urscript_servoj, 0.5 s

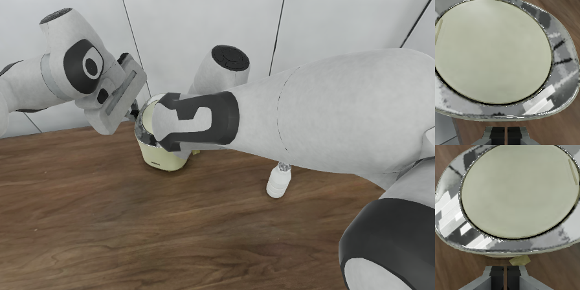R joints 18 18 5 -122 25 153 -15, 574 -5 134, 17 30 -94, 88 -48 0, 3. L joints 24 38 -36 -93 3 118 154, 649 132 137, -16 -30 -94, -88 47 0, 2. Camera 134 3 752, 53 -9 -84, -18 -98 0
servoj([0.3129, 0.3162, 0.0836, -2.1236, 0.4338, 2.6761, -0.2699]) # right
rq_move(246) # right
servoj([0.4169, 0.6639, -0.6329, -1.6285, 0.0532, 2.0596, 2.6891]) # left
rq_move(248) # left

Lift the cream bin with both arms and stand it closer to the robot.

servoj([0.3185, 0.3336, 0.0875, -2.1037, 0.4301, 2.6773, -0.2589]) # right
rq_move(255) # right
servoj([0.4327, 0.6712, -0.6649, -1.6512, 0.0795, 2.0827, 2.6639]) # left
rq_move(255) # left
